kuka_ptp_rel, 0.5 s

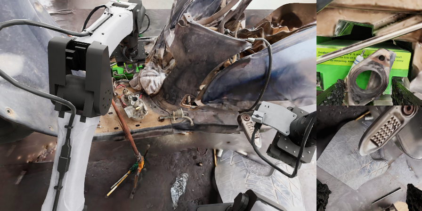R joints -32 61 52 -69 1 -85, 161 -308 129, 16 -13 -98, 77 -61 20, 79. L joints -16 147 133 -64 -6 -24, 524 65 25, 22 4 -98, 14 -99 -1, 51. Camera 29 23 556, 50 -8 -86, -8 -100 4

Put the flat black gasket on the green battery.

R: GRIP(78.6)
L: PTP_REL {A1 -0.23, A2 -7.51, A3 -5.47, A4 1.94, A5 -0.73, A6 -0.16}
L: GRIP(50.2)
